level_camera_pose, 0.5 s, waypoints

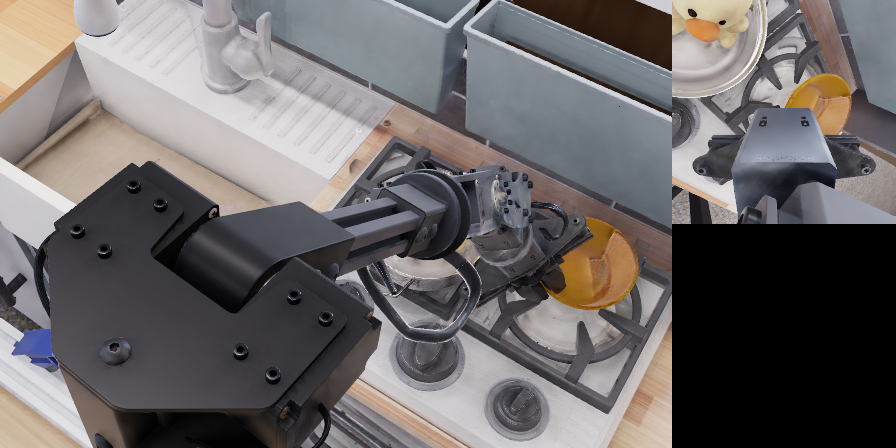R 153 540 317, 46 87 19, 81 -50 32, 6. Camera 602, 0 83 56, 100 0 0
R538635329546587519581450532006

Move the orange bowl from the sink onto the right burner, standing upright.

R538639328546587517581451530000
